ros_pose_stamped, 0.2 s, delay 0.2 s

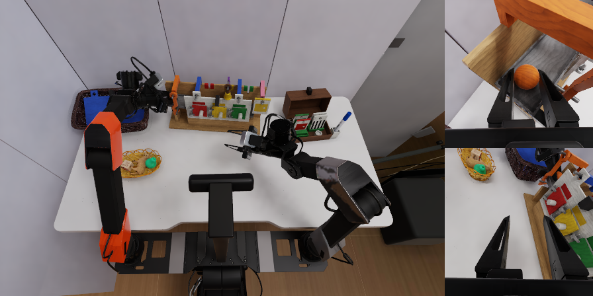R 308 -28 186, 38 89 -25, 87 -25 44, 41. L 531 186 143, 52 -69 -50, -82 -57 -7, 29. Camera -113 -1 855, 50 -1 -87, -1 -100 0
right_pose: {position: {x: 0.3078, y: -0.0284, z: 0.1859}, orientation: {x: -0.541, y: -0.576, z: -0.576, w: 0.211}}
right_gripper: {position: 0.0405}
left_pose: {position: {x: 0.5307, y: 0.1858, z: 0.1433}, orientation: {x: 0.758, y: -0.416, z: 0.459, w: 0.205}}
left_gripper: {position: 0.0287}

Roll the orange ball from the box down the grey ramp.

right_pose: {position: {x: 0.3079, y: -0.0283, z: 0.1861}, orientation: {x: -0.541, y: -0.576, z: -0.576, w: 0.211}}
right_gripper: {position: 0.0410}
left_pose: {position: {x: 0.5308, y: 0.1858, z: 0.1430}, orientation: {x: 0.759, y: -0.415, z: 0.459, w: 0.204}}
left_gripper: {position: 0.0433}
